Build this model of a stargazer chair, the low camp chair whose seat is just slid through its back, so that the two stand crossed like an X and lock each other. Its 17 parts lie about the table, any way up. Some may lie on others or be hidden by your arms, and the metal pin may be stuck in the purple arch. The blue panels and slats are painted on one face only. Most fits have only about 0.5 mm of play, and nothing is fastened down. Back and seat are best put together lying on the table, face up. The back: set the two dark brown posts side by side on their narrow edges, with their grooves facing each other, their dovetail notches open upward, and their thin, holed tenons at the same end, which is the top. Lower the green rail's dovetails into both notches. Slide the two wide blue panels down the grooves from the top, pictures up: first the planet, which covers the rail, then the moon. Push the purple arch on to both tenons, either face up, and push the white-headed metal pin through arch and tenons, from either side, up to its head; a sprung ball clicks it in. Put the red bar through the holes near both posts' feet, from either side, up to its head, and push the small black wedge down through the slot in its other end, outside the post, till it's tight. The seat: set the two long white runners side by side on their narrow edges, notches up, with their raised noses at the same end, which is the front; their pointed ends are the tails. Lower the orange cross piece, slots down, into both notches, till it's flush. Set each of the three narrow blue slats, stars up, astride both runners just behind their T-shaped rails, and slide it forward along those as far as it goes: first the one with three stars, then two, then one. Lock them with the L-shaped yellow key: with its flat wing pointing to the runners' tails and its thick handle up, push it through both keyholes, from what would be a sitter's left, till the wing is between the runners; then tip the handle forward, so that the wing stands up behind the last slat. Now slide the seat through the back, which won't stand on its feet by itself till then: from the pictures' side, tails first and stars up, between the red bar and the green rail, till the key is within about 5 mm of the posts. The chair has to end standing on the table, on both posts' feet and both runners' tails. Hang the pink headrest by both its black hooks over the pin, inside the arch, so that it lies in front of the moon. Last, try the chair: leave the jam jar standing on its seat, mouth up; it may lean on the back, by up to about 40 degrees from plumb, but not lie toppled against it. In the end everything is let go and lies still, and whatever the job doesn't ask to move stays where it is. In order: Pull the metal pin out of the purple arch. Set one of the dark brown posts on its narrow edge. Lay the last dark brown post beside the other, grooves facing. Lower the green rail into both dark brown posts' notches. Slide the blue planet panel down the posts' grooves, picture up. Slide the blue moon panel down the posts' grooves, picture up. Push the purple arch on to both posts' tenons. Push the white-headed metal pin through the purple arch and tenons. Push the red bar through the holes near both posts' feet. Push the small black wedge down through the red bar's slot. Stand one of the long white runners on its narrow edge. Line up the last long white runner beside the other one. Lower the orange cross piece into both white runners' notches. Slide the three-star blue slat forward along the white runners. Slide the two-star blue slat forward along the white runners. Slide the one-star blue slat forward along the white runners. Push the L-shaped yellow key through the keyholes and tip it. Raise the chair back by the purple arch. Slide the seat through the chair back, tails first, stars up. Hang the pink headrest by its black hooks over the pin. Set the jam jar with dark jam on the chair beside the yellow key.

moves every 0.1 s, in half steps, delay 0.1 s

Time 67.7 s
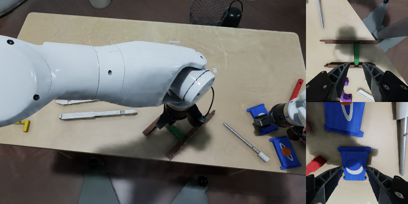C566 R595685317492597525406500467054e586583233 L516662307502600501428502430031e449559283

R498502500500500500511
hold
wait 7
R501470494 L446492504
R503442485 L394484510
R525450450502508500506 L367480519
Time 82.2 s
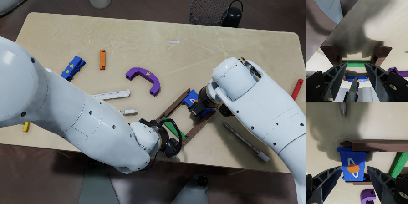C566 R535681327483597517429500430060e574594245 L512678301539585536431501572043e446555283

R468498469 L478446480
R466498470e514496487 L478448480
R468500469e512492490 L480448479
R472500471 L480448479
R470500471502500500500 L478446480
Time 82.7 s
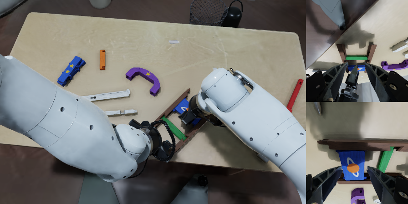C566 R528681320482597518429500430060e577595242 L507665296539585536431501572043e439544280

R468500471 L478450480
R478500480e506488499 L488468488
R480498481e505480503 L497486496e486496499
R485498483 L498496498e491504504
R482500481
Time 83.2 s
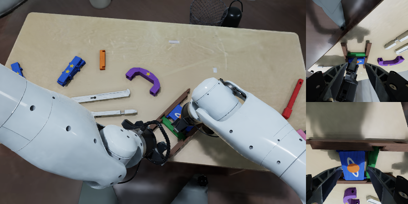C566 R522680314482597519429501430060e578594241 L504658294539584537431501572043e435538278

R483500485
R485498486e503482506
R486500488e504474509
R494500491
R492498489
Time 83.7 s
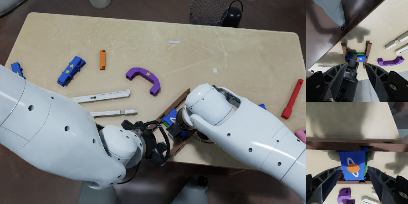C566 R518681311482597519429500430060e579592241 L504658293539585537431501572043e434538278

R492498491
R500500500500500500506e500474512
R505500507500500500506e499464516
R510498508
R505498503
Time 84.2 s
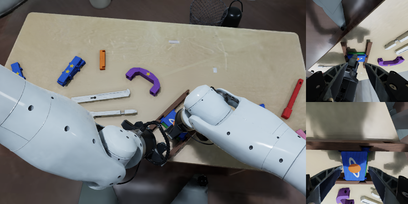C566 R518681311483597518429501430065e579588242 L504658293539585537431501572043e433538278

hold
hold
R503472495 L460500505
R508442490 L420498509
R557452499502508502506 L399498515
R601480509502516502506e535454461 L401496515
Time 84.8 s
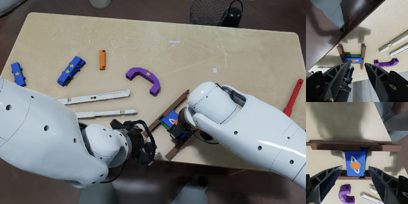C566 R523673310482597519428500431068e582584239 L492658294539585536431501573043e427536277

R628498509500522500500e531456462 L439498509
R628498509502522498500 L479498506
R628500509502522498500
R623500507500520500500
R626498509500522500500
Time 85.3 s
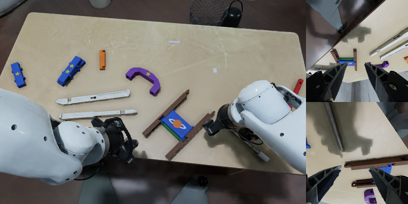C566 R554673312485596522416499445071e589578230 L484658295539585536431501572043e421534276

R628500509500522498500
R625500507500522498500e506486489
R625500507500522500500
R630498508500520500500
R632500508502522498500
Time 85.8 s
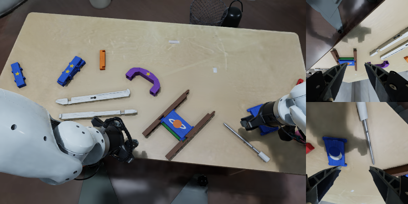C566 R586673314489597524408498462071e590576226 L484658295539585536431501572043e421533275

R576500504502514498500
R522502498
hold
hold
R499522504
R498536509
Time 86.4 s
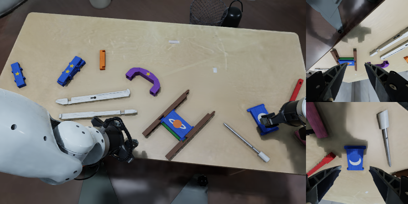C566 R596674315491596525405500467071e590577228 L484658295539585536431501572043e421533275

R499538506
R503524504
R501520504498500498500
R501518504
R498518502
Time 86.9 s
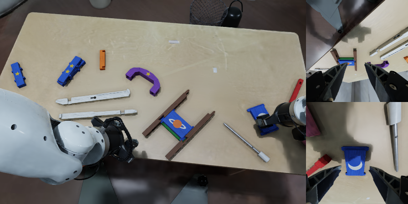C566 R595681316491597524406500467071e587580232 L484658295539585536431501572043e421533275

R500512500
R498512502
R499514504
R499514504
R501512504
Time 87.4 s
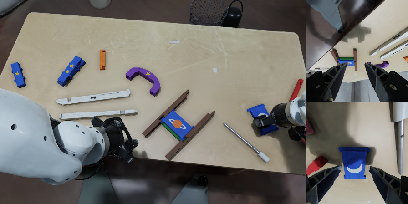C566 R595684317492597524406500467071e586581234 L484658295539585536431501572043e421533275

R500508502500500500460
R500504500500500500460
R500500500500500500460
R500500500500500500460
R500500500500500500460
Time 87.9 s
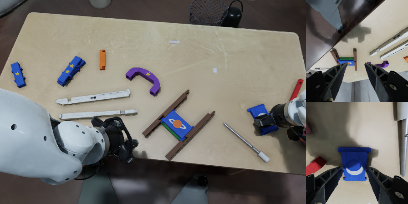C566 R595685317492597524406500467053e586582234 L484658295539585536431501572043e422535276

R500500500500500500460
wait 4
R500482500 L536526506
R500464500 L570554513
R501454504 L589568510
R498456502 L589568510
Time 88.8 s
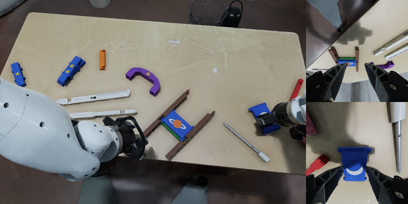C566 R595680317492597523406500467053e586580234 L495666299539584537430500572043e430542280

R454474527502488502490 L589566510498500502500
R412492549502476502490 L589568510
R385500560500468502490 L555540502
R393500559500470500490 L517516495e505522505
R397502558500472500490 L501504496e494508503
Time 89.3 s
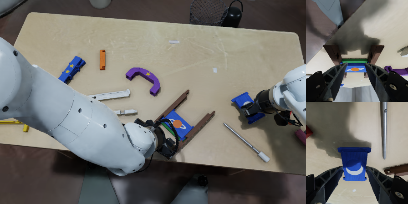C566 R575677328486597522414499449053e580579242 L510677301538585537430500571043e443556284

R397502558500472500490 L501500496
R399504556500472498490
R401504555500472500490
R435518533500482500490
R472532511500494498490
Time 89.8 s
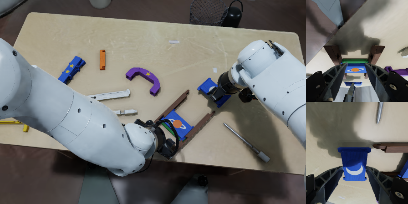C566 R549678341481596518428499430053e567582256 L511677301538585537430500571043e443556284

R496524499
R498508500
R502500502
hold
hold
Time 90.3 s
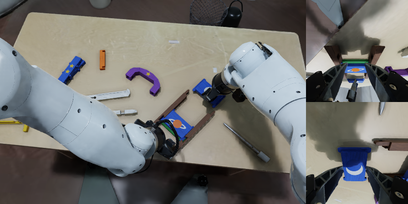C566 R549681341481597518429499430053e564584258 L510677301538585537430500571043e443557284

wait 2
R497500496 L502506502
R495500495 L507510505
R493498493 L509514504
R495498497 L506510501
R493496497 L504512501
R493496495 L507514503
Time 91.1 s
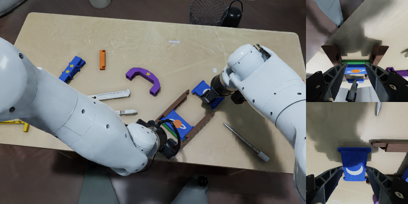C566 R548682339482597517429499430053e565583257 L512679302538585537430500571043e444558284

R491496494 L507514503
R493498495 L506510501
R493498497500498500490 L505512503
R493496495 L507514503
R493496493 L507514503500502500500
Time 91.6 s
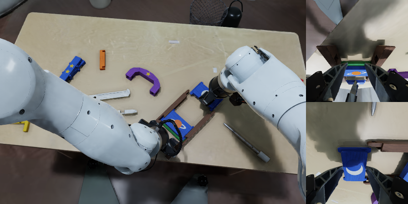C566 R546681337482597517429499429053e566583256 L514682303538585537430500571043e445561284

R495498495 L506510501
R493498495 L505508505
R491496494 L507506505
R491496494 L505504505
R491496496 L502502502
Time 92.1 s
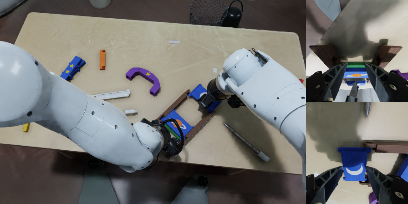C566 R544682335482597517429499429053e568582255 L515684304538585537431500572043e446562284

R493498495
R491498496
R491498494
R488498492
R488500488
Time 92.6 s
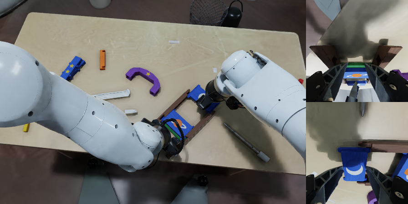C566 R543681334482597518429500430053e569581254 L515684304538585537431500572043e446563284

R488500490
R488500490
R488500488
R488500490
R488500490
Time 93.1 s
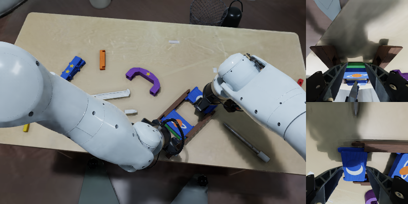C566 R540681332482597517429500429053e571581253 L515684304538585537431500572043e446563284

R488500488
R490500490
R493500495
R497500496
hold
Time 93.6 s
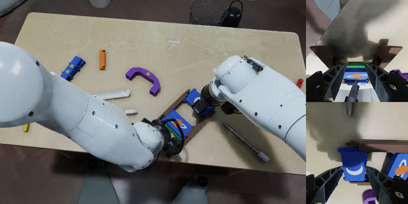C566 R539681330482597517429500429053e572581252 L515684304538585537431500572043e446563284

hold
hold
hold
R498500500500500500514
R500500500500500500507
R500500500500500500505
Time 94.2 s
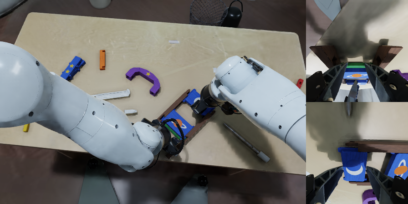C566 R539681330482597517429499429062e572581252 L515684304538585537431500572043e446563284

hold
hold
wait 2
R488500490
R476500478
R470500471500498500500
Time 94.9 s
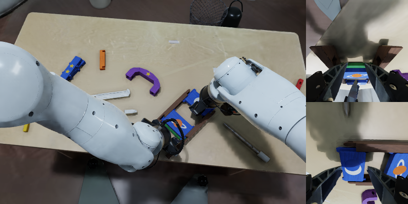C566 R537681328482597517429500430061e573581251 L515684304538585537431500572043e446563284

R473500475
R481500483
R485500486
R489500486502500498500
R487500486e502488500
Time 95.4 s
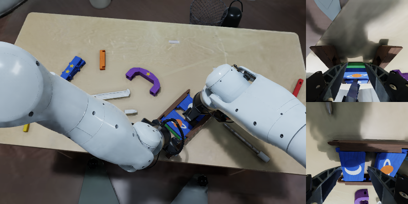C566 R532681324483597518429501429061e574581249 L515684304538585537431500572043e446563284

R488500488e499484504
R492500491
R497502496
R502502502
hold
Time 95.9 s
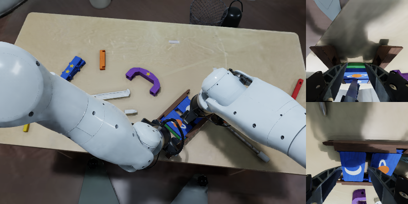C566 R530681322483597518429501429061e575579249 L515684304538585537431500572043e446563284

hold
hold
hold
R505470495
R510442490
R485452517508498509480
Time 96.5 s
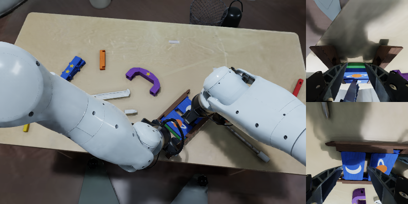C566 R532676321484597517430501429061e575578249 L515684304538585537431500572043e446563284

R458476545515496517480
R451492552514494520490
R453496552514494518500e477512521
R453498554515494517500
R452502550515494517500
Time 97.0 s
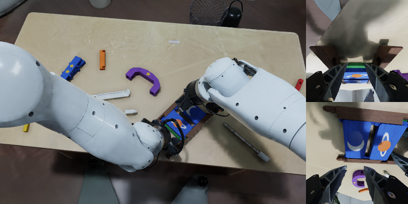C566 R519672334466589529434500425041e573579251 L515684304538585537431500572043e446563284

R455504551514496518500
R453502552514496518500
R458502549513496516500
R473504529508498511500
R480504526508498509500
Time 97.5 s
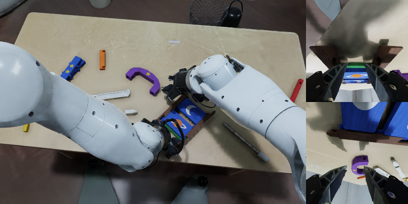C566 R508672346453580538437500422041e566585256 L515684304538585537431500572043e446563284

R479504526508498509500
R478504524506498509500
R481504520505498507500
R487502517505500505500
R488502512
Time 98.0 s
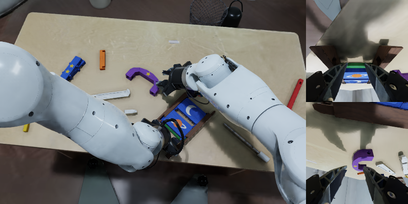C566 R503673352447574541439500421041e561589258 L515684304538585537431500572044e446563284

R490502510503500504500
R490500510503498506500
R492502510503498506500
R490502512
R495502505
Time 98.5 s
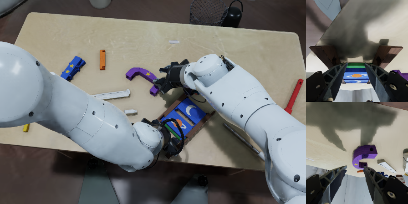C566 R501673354444571542440500420041e558591259 L515684304538585537431500572044e446563284

R498500502
hold
hold
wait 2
R485512509
R475524517500500502500
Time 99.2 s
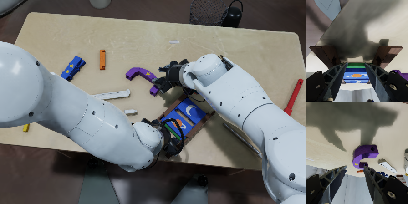C566 R500674356444571543440500420041e556592260 L515684304538585537431500572044e446563284

R474526515
R490518510
R492514510
R489514508
R489514506
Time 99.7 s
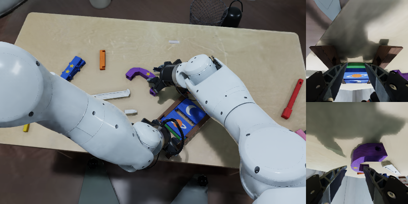C566 R495679358443571542440500420041e548596262 L515684304538585537431500572044e446563284

R495508505
R497508507
R495510507
R493512505
R493510505
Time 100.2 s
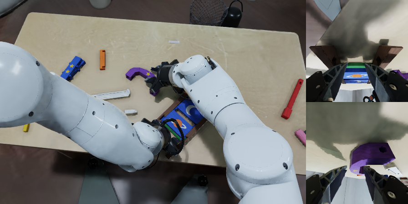C566 R493681360443570542440500420041e542599263 L515684304538585537431500572044e446563284

R497506505500500500460
R500502502500500500460
R504502499500500500474
R502502500500500500478
R502502500500500500478
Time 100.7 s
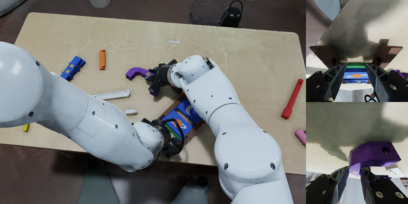C566 R493682360443570542440500420023e540599263 L515684304538585537431500572044e446563284

R502502500500500500478
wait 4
R502484500
R502466500
R498452502
R493446503
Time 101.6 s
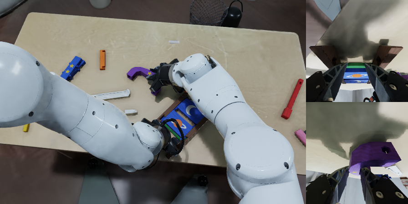C566 R494678360443571542440500420023e546596262 L515684304538585537431500572044e446563284

R544456494500502502490
R595466484
R625476481502506500490
R616476478502506500490
R615480474500506500490
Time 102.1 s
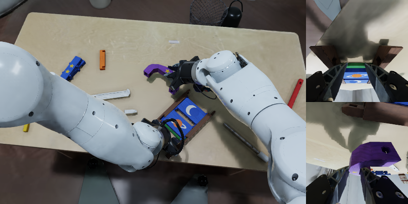C566 R516671356445571544437499422023e562590257 L515684304538585537431500572044e446563284

R616484476502506502490
R615494474502506502490
R616500470500508500490
R606528466500512500490
R593552464500514500490
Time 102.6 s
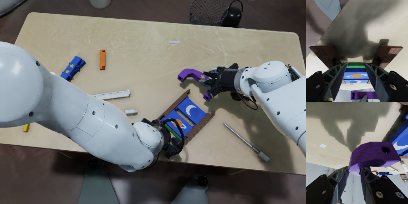C566 R546671348448570549431500427023e573589248 L515684304538585537431500572044e446563284

R547564469500508500490
R513556481500504500490e494538491
R493530493
R494504503
R496498503
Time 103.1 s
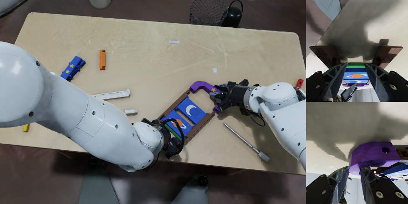C566 R552682344450570551428500430023e575594245 L515684304538585537431500572044e446563284

R496498503
R496498503
R496498501
hold
hold
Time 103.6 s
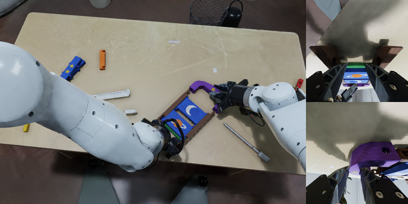C566 R552682344450570551428500430023e575595245 L515684304538585537431500572044e446563284

hold
hold
R496498499
R493498497502500498490
R491498496
R491500494
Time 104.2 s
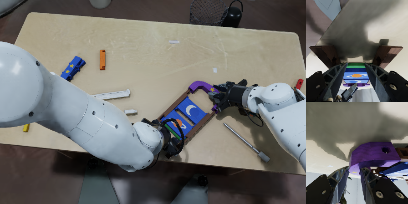C566 R551681343451570552428501430023e576594244 L515684304538585537431500572044e446563284

R492502491
R494500491
R497500494
hold
hold
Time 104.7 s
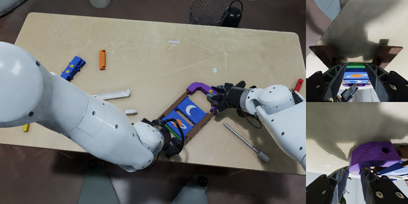C566 R549681342451570552428501430023e577593243 L515684304538585537431500572044e446563284

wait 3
R500502500500500500514
R500500500500500500507
R498500500
hold
hold
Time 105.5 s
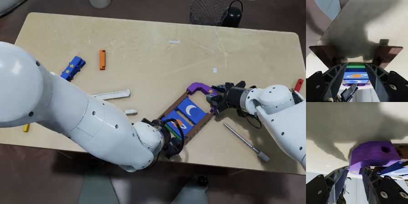C566 R549682342451570551428501430029e577593242 L515684304538585537431500572044e446563284

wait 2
R490500492
R485500485
R487500486
R490500488
R490500490
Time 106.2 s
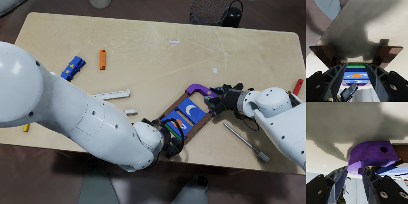C566 R547682340451570552428501430029e579592241 L515684304538585537431500572044e446563284

R490500490
R490500490
R495500493
R500500498500498500506
R503502504498498500506
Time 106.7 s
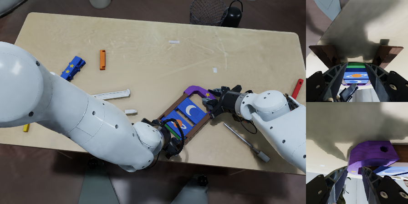C566 R545682338451570552428501430032e580592239 L515684304538585537431500572044e446563284

R505500503
R504500501
hold
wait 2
R512486490
R521472480
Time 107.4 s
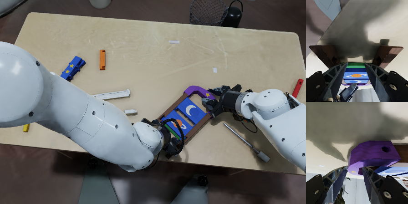C566 R546681338450570551429500430035e581591238 L515684304538585537431500572044e446563284

R526464477
R522464476
R543468445492500491500
R561472415483500483500
R572480405480502481500
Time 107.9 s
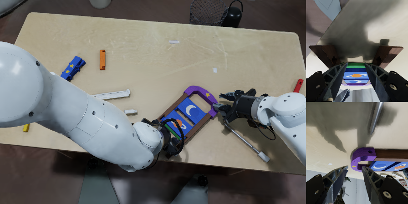C566 R558674325456577546428500431035e588584228 L515684304538585537431500572044e446563284

R568490406480500481500
R569498402480500479500
R571498403480500479500
R569498404478500482500
R571496403480502481500
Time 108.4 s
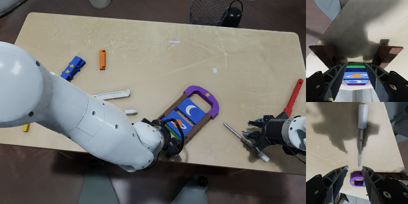C566 R577673299472592529428500431035e595576210 L515684304538585537431500572044e446563284

R571496403480502481500
R571498403478502482500
R539496448490500490500
R508496488
R496498503
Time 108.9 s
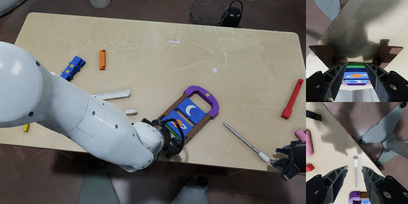C566 R590673281484597517427500431035e596574200 L515684304538585537431500572044e446563284

hold
hold
R496520503
R493536505
R494540499500498500500
R498526498
